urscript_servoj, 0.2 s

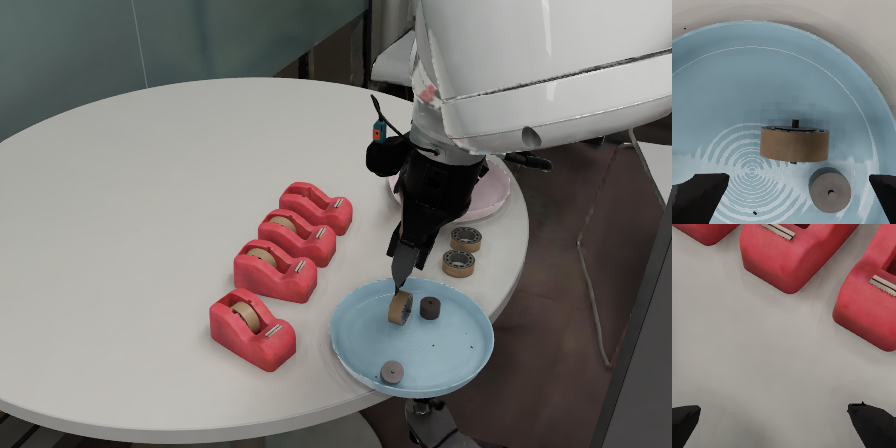R joints -80 -37 40 -128 64 44 -33, 346 -55 68, 51 39 -77, 58 -81 -2, 55. L joints -3 -41 29 -128 -149 8 64, 305 115 89, 18 -1 -98, -9 -100 0, 55. Camera 192 712 562, 26 -78 -57, -95 -32 0
servoj([-1.3993, -0.6456, 0.7008, -2.2387, 1.1193, 0.7712, -0.5684]) # right
rq_move(60) # right
servoj([-0.0460, -0.7167, 0.5141, -2.2264, -2.5933, 0.1430, 1.1249]) # left
rq_move(60) # left

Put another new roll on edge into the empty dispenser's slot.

servoj([-1.3441, -0.5170, 0.6335, -2.2480, 1.0127, 0.7008, -0.3303]) # right
rq_move(65) # right
servoj([-0.0266, -0.7290, 0.5277, -2.1960, -2.5651, 0.1687, 1.0924]) # left
rq_move(58) # left
